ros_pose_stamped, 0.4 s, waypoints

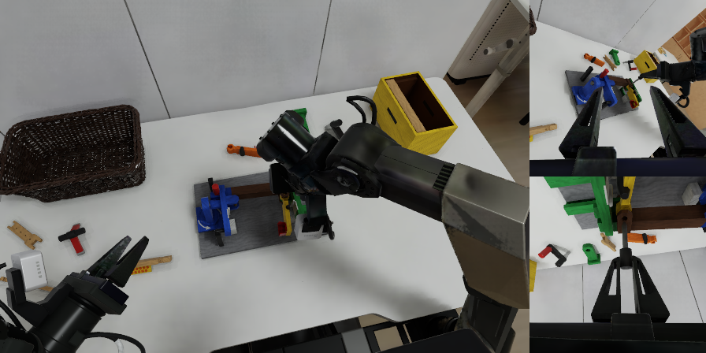R 334 -71 141, 50 9 -86, 5 99 13, 12. L 231 195 226, 78 -61 -15, -40 -66 63, 50. Camera 43 44 671, 49 -11 -86, -22 -98 0
right_pose: {position: {x: 0.3336, y: -0.0705, z: 0.1407}, orientation: {x: 0.042, y: 0.964, z: 0.057, w: 0.256}}
right_gripper: {position: 0.0122}
left_pose: {position: {x: 0.2309, y: 0.1949, z: 0.2260}, orientation: {x: 0.759, y: 0.009, z: 0.506, w: 0.410}}
left_gripper: {position: 0.0496}

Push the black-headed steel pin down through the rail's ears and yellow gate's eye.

right_pose: {position: {x: 0.3324, y: -0.0690, z: 0.1362}, orientation: {x: 0.040, y: 0.964, z: 0.056, w: 0.257}}
right_gripper: {position: 0.0000}
left_pose: {position: {x: 0.2310, y: 0.1948, z: 0.2259}, orientation: {x: 0.758, y: 0.009, z: 0.506, w: 0.410}}
left_gripper: {position: 0.0501}
